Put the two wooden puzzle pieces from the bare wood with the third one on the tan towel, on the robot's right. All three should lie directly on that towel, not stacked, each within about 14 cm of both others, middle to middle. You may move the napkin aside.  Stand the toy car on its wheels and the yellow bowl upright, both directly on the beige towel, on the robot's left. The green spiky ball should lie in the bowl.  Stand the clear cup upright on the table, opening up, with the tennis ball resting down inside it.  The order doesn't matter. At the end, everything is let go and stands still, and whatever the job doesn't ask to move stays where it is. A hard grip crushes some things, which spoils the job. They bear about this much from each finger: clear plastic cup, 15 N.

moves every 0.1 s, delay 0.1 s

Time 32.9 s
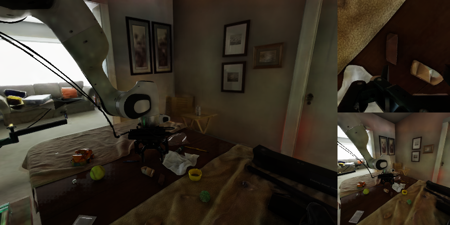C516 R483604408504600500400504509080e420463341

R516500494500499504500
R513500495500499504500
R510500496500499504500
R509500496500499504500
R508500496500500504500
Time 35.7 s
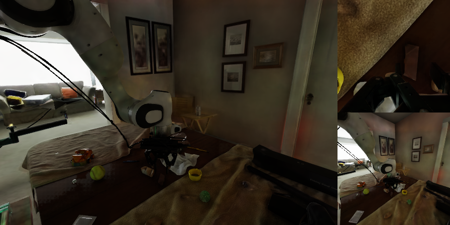C516 R491614404498600498401498511047e428470345

R505518506502504498500
R505512506502504497500
R504509505502503497500
R502508504502503497500
R501509502502503498500
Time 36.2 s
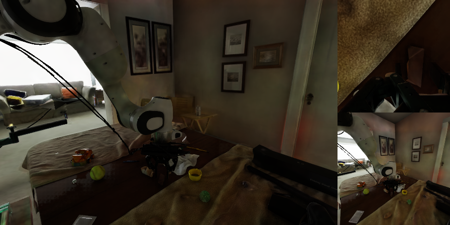C516 R491619405498600498401498512047e430474347

R500510502502502498500
R500510501502502498500
R501507502502502497500
R501504503502502497500
R501502503502502498500
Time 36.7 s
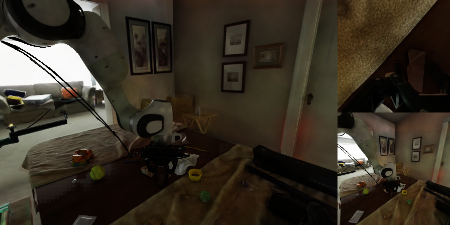C516 R491622404498600498401498512047e431475348

R501501503502502498500
R501501503502502498500
R500501502501502498500
hold
R499501498
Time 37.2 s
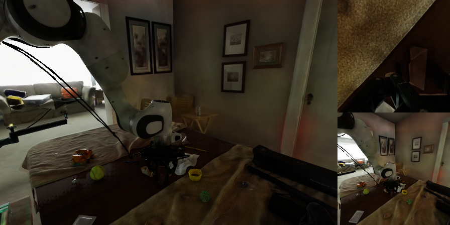C516 R492623405499600500401499514047e431476348

R499500498
R499499498
R500499498
R500498499
R500498499
R500498499500499500460
